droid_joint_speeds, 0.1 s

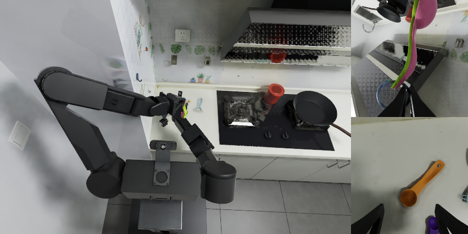R joints -41 -4 42 -49 -28 -39 42, 619 -48 64, 64 -6 -76, -9 -100 0, 65. L joints -33 -162 53 129 -14 -10 -20, 336 -60 531, 50 -77 -39, 70 63 -34, 6. Camera -185 -45 1271, 51 1 -86, 5 -100 1

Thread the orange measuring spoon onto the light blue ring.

[-0.02, -0.01, -0.01, 0.09, -0.05, 0.04, -0.07, 0.35, 0.00, 0.00, 0.00, 0.00, 0.00, 0.00, 0.00, 1.00]
